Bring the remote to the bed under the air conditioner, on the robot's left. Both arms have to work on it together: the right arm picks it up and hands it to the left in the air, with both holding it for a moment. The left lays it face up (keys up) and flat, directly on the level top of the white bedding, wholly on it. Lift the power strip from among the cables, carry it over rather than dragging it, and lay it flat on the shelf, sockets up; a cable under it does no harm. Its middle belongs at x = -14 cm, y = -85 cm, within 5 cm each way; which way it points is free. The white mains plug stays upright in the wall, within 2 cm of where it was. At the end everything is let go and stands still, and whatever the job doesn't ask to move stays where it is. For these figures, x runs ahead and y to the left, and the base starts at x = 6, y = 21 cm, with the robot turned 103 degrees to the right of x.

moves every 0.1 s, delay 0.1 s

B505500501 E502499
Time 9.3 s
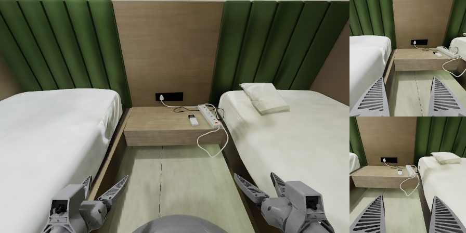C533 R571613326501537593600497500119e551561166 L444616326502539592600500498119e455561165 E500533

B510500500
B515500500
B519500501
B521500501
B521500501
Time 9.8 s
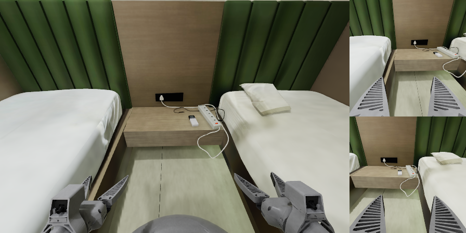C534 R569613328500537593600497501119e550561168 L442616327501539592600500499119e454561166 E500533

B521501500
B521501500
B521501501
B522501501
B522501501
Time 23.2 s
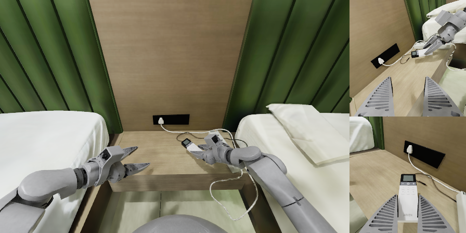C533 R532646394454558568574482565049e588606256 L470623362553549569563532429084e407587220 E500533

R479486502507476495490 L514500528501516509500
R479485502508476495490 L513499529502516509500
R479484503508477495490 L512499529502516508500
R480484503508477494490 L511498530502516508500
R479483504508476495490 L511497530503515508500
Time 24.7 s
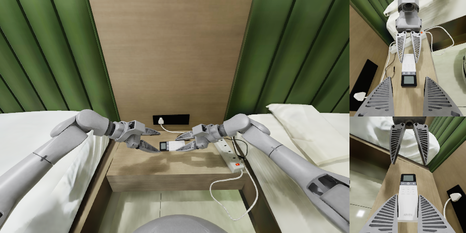C533 R507636392422558524495456590049e593591290 L485627387567565535505544410084e398573276 E500533

R500498501
R500498500
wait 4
L504505502
L509510504
L514513509
L516516511e508501513
L515513511e507499513
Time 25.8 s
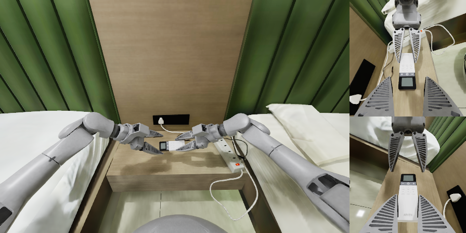C533 R507636392422558524495456589049e593591290 L489633388567565535504543410084e400574278 E500533

L510508511
L508506508
L507506506
L506504505
L505503504
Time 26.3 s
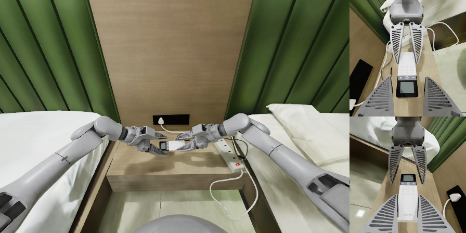C533 R507636392422558524495456589049e593591290 L495638392567565535505543410084e403575282 E500533

L502501503
L501500502
hold
hold
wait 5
L499500500499500499460
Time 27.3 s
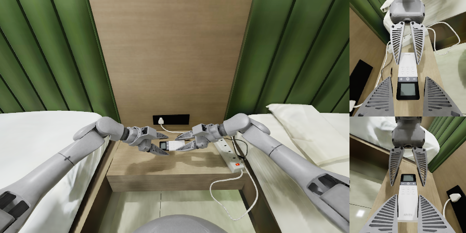C533 R507636392422558524495456589049e593591290 L495639392567565535505544410084e404576283 E500533

L499500500499500499460
L501499499500500500460
L501499499500500500460
L501499499500500500460
L501500499500500499460
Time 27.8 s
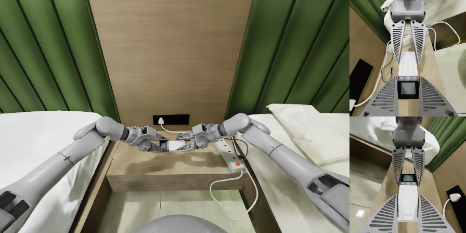C533 R508635392422558524495456589049e593591290 L495639393567565535505543410054e404576283 E500533

hold
hold
hold
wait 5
R499500501500500500540
R499500501500500500540
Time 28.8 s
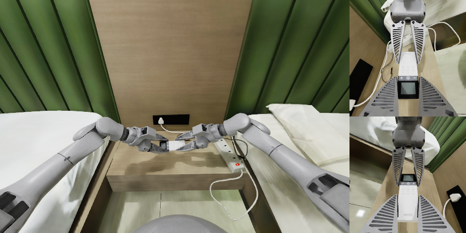C533 R508636392422558524495456589051e593591290 L495639393568565535506543410054e404576283 E500533

R500500500500500500540
R500501500500500500525
R500501500500500500516
R500501500500500500507
hold
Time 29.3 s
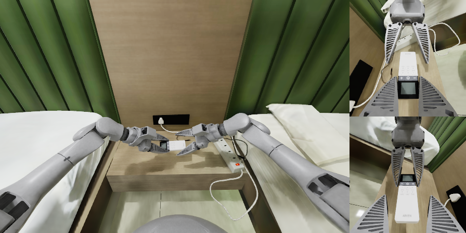C533 R508635392422558524495456589103e594591290 L495639392568564535506543410054e404576283 E500533

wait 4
R507496498
R515492497
R531486495499502501500 L492495499499498500490
R543483493498505501500 L485491498499496500490
R548496497495513501500e536495473 L472483494498493498490
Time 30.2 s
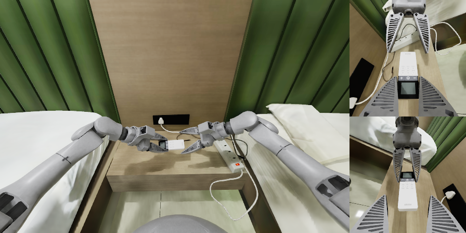C533 R515630392422557526497455589103e598590287 L493637393567564537508543410054e403575281 E500533

R546509502492520502500e533498467 L462478491497490497490
R546516505492523502500 L452477488496488498490
R541517504492523503500 L449476485495487497490
R537519502491523504500 L447475485495486497490
R537518503491523504500 L449477484494486497490
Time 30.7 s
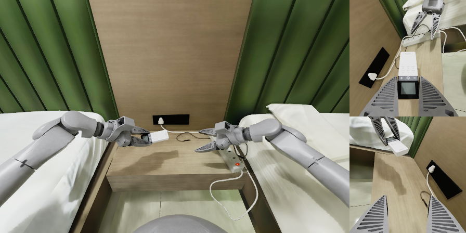C533 R537632396432557547532466588103e610590273 L470622390562562548530538412054e393570267 E500533

R537518503491523504500 L449480484494487497490
R536518503491523504500 L448481485494487497490
R534517503491522504500 L447484484494486497490
R534516503491522504500 L447485484494485497490
R534515504491523504500 L447489483494485496490
